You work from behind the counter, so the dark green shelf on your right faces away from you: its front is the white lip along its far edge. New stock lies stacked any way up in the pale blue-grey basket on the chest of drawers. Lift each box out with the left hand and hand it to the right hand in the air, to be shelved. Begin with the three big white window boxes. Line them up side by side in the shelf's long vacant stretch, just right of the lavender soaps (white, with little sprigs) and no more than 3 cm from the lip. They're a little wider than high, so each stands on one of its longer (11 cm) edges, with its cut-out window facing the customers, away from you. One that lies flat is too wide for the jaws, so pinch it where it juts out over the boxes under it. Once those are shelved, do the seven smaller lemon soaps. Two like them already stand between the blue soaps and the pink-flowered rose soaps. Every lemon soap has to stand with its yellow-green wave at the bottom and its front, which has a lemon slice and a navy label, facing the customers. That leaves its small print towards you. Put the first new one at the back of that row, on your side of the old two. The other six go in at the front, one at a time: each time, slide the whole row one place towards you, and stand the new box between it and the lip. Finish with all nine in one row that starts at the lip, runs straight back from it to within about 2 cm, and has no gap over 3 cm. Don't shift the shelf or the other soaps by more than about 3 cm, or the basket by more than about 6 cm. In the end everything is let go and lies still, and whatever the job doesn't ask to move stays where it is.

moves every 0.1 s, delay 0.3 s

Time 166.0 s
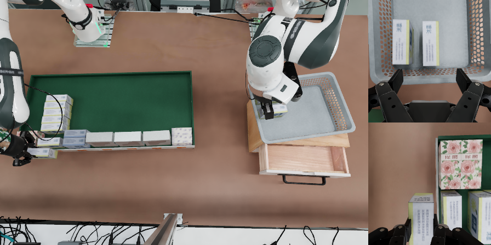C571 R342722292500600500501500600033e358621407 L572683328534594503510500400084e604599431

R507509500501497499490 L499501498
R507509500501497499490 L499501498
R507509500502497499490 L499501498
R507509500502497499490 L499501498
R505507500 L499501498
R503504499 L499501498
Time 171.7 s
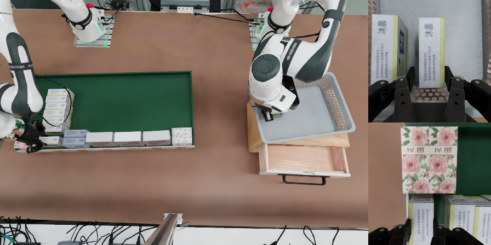C571 R343734307501600501498499600033e360614414 L579700329534594503511500401050e605599430

L499501498
L499501498
L499500498
L499500498
L499499498
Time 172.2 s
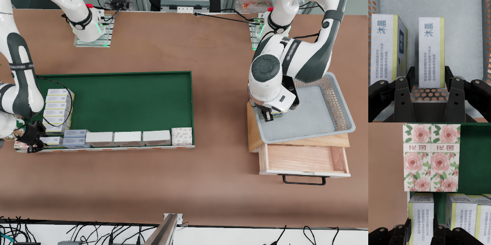C571 R344734307501600500497500600033e360614413 L579700329534594504511500401050e605599430

L499499498
L499499498
hold
hold
hold
hold
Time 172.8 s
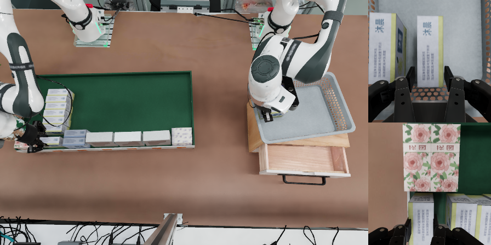C571 R344734307501600500497500600033e360614413 L579700328534594503511500401050e605600430

hold
R500487499500500500540 L501499501501500499460
R500475497500500500540 L501499501501500499460
R505458496500498500540 L500498502501500500460
R510443497501497500539 L500499501500500500466
R522439504502493499525 L499494501500500500467
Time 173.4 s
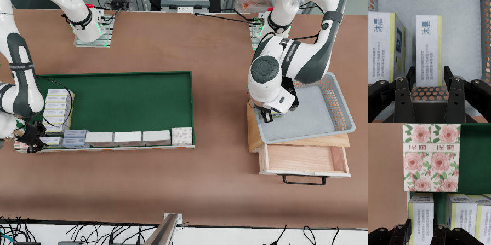C571 R344734307501600500497500600037e360614414 L579701328534594503511500401042e605600429

R531441509502490499512 L499489501500500500467
R542449517501486499500 L499474501500500500467
R551457523501483499500 L499460501
R557462528501480499500 L499443502
R560465533502479499500 L499431504
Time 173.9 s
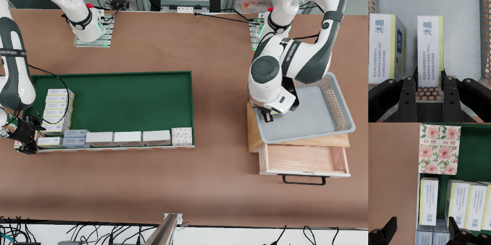C571 R351716305504600499491502600080e362609419 L579699328534594504511500401033e605600429

R559466535502479500500 L493429507500505500490
R557465536501479500500 L488432509500508500490
R555465535501479500500 L473447513499516498490
R553464535501479500500 L461461515498522496490
R552465534500479501500 L443480519498532494490
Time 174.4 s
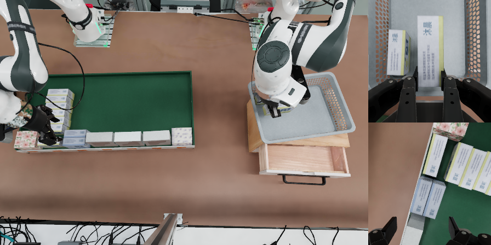C571 R376702311509600499467504594080e365603427 L578681327536593504512500401033e605599431

R552465533500479501500 L432492522497538492490
R553465532500479501500 L424501524497543491490
R553466531500479501500 L421507523496546491490
R553465529500479500500 L421511523496547490490
R554464526500479500500 L423513522496547490490
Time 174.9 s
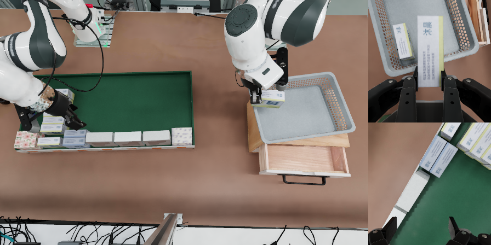C571 R401690320514599501444507582080e368599434 L560670331540591489480497402033e601598435

R554463524500479500500 L423513521496547490490
R556462523500479500500 L422513520496547490490
R557462522500479499500 L421513520496547489490
R558463521500480499500 L421514520497547489490
R559464519500480499500 L419514520497547489490
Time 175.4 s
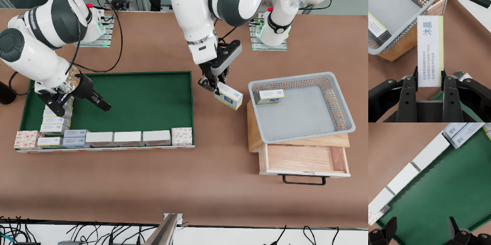C571 R425678331517598505424510564080e372597439 L527673339537584461430497428033e595598439

R560466517500480498500 L419514520497547489490
R559471514500481498500 L423513519496545490490
R557476512501482498500 L428511518496542490490
R549486509501485499500 L440509516497536491490
R541495507502488499500 L449506513498530493490
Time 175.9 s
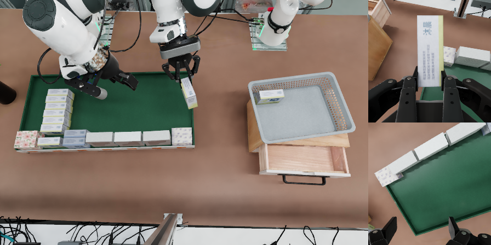C571 R449664341519598507410514541080e376598439 L496678346518578440403506478033e589601440

R530509503502492500500 L462503509498522495490
R520519501502495501500 L471500505498517496490
R512528500501497501500 L481498503499511498490
R508531499 L487497502499507499490
R505531500 L491496502500505500490
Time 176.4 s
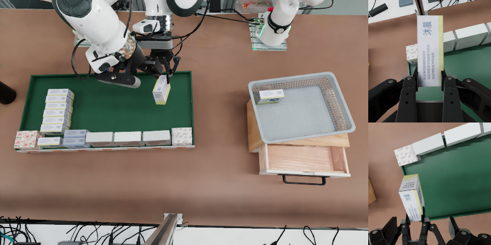C571 R466661347520597510405517525080e383601435 L477682351501575434402515516033e585603439

R503529502 L492496502500504500490
R501523503 L493497503500504500490
R500518503 L493497503500504500490
R499513502 L495498503
R499509502 L497499502
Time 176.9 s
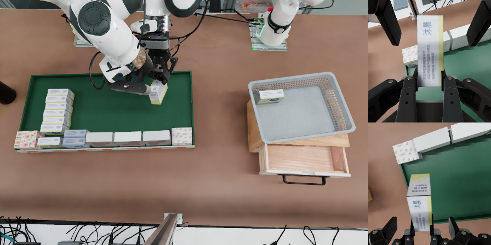C571 R470672347519597511404516523080e385603433 L474682351498575433404516521033e584604438

R498505501 L499499502
R498502501
R498501501
R498501501
R498501501
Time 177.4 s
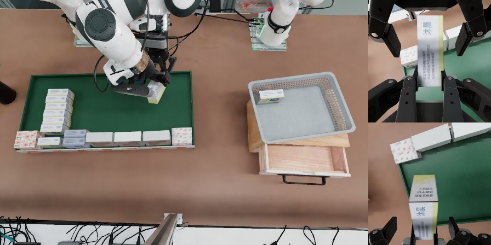C571 R471676348519597511404516523080e385603434 L473681352496575433404516524033e584604438

R498500501
R497500500
R497499500
R497499500
R497499500
R497499500
R498499500
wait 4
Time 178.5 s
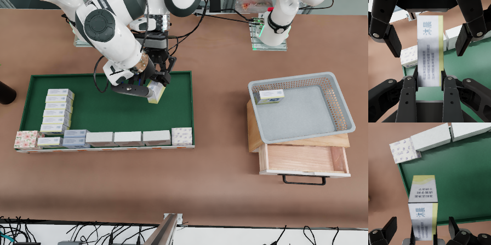C571 R471676348519597512404516523080e385603434 L473681352496575433404516524033e584604438

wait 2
R498501499499500499460
R497502499499499498460
R497502500499499498460
R498501502500498498460
R499500502500498498460
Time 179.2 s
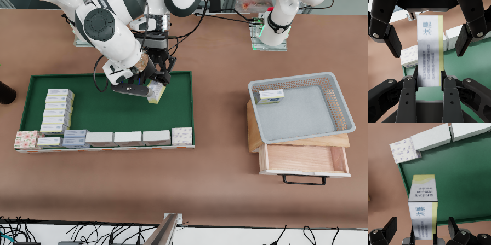C571 R471676348520597511404517523071e384603434 L473681352496575433404516524033e584604438

R501499502500498498460
R499501502501498499467 L502501500
R499501502501498499467 L502501500
R499501502501498499467 L502501500
L502501500
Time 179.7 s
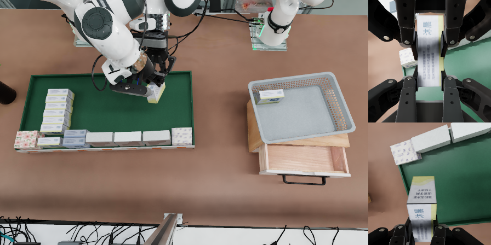C571 R470676347520597510404518524033e384602435 L472681352496574433404516524033e584604438

L502501500
L502500500
L502500499
L502500499
L502500499
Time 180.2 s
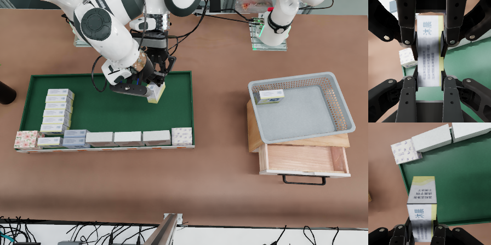C571 R470676348521597510404518523033e383602435 L472681352496574433404516524033e584604438

L502500499500499500524
L502500500500499500524
L502496503500499500524
L502491507500499500518
R501497499 L500480519500500500506
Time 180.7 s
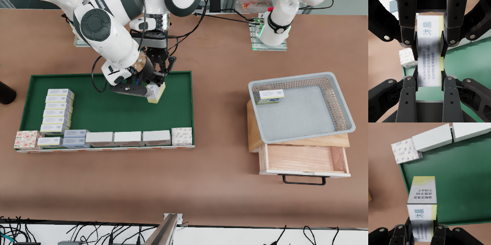C571 R470676348521597511404519522033e383602435 L472681352496575433404516524036e584604439

R502496498 L500471530
R501497498 L510466536501496501500
R501498498 L520464539503493503500
R496500494500499501490 L540476530505485506500
R491500492500496501490 L555488520507478509500
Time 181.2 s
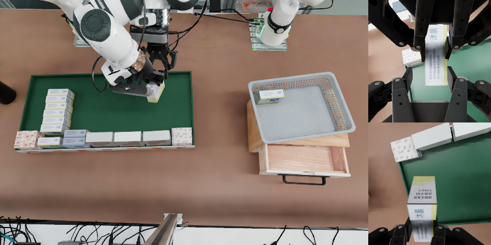C571 R470677349521597511404519521033e383602435 L474676354497574433404516522057e586602441

R474503484501488503490 L573503507509469512500
R459505476501481504490 L584513498510464515500
R441508464502473506490 L590518492510461516500
R430512454501468508490 L592520491510460516500
R426516448502465509490 L591519493510460517500
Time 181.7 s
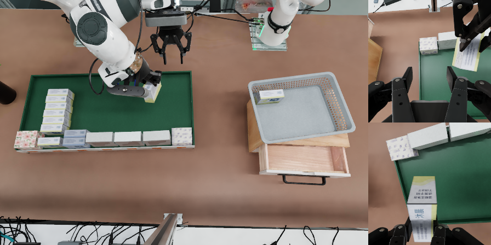C571 R465677348519597514403517516033e382602434 L491667361508579440400507497057e595595449

R426518446502464509490 L589517494510460517500
R427519446502463509490 L588516494510460517500
R427519447502463509490 L586515493509460517500
R427517448502463509490 L585515493509460517500
R426516448502463510490 L584515492509459516500
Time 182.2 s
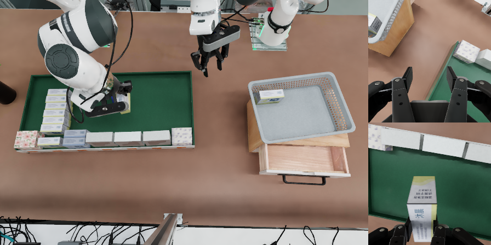C571 R435681337503597523403509477033e380607425 L528673355519590460416494447057e607591456

R425515448502463510490 L583515492509459516500
R424515449502463510490 L583515491509459516500
R423515450503463510490 L577514491508461515500
R422515451503462510490 L572513492508463513500
R422515450502462510490 L558511493507469511500
